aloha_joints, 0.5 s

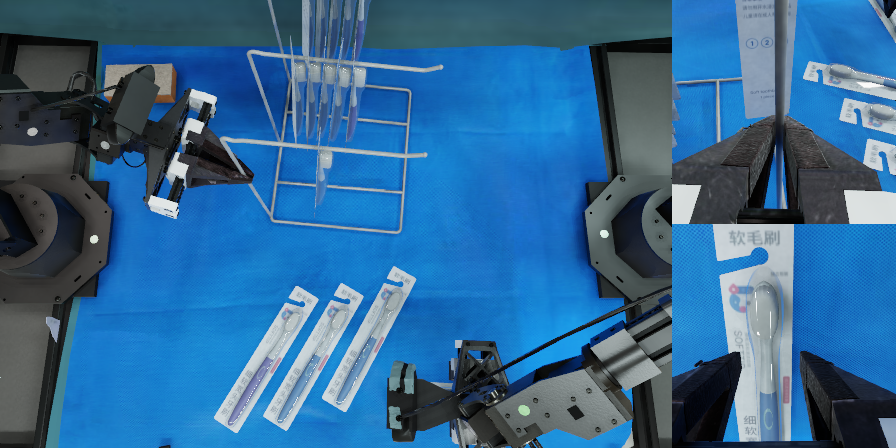R joints 36 17 17 0 57 39, -231 -159 34, 0 -2 -100, 100 -4 0, 33. L joints 34 -20 63 73 -50 -49, 44 135 179, -26 -93 -26, -97 26 2, 2. Camera -162 28 768, 24 -1 -97, 0 -100 1
[0.592, -0.351, 1.092, 1.268, -0.874, -0.850, 0.04, 0.636, 0.291, 0.304, 0.001, 0.987, 0.675, 0.52]

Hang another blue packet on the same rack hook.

[0.592, -0.351, 1.092, 1.269, -0.874, -0.850, 0.00, 0.641, 0.328, 0.330, 0.002, 0.922, 0.688, 0.39]
